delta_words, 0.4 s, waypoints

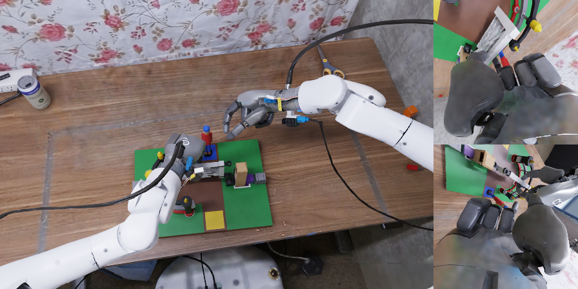R 30 774 427, -49 64 -59, 22 -56 -80, 24, tips -67 -148 224, -63 -180 226, -24 -140 128, -9 -151 127, 10 -155 115. L -47 873 375, 0 100 -1, -10 1 99, 11, tips -62 162 205, -62 182 206, -31 151 116, -11 156 108, 6 158 101. Camera 1037, 0 89 45, 100 0 0

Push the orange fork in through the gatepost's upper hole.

R near 1 tipaway 0 open 3t500499500i500501500 L right 3 down 22 near 2 ccw 1 close 11i500500500r500500500l500500500
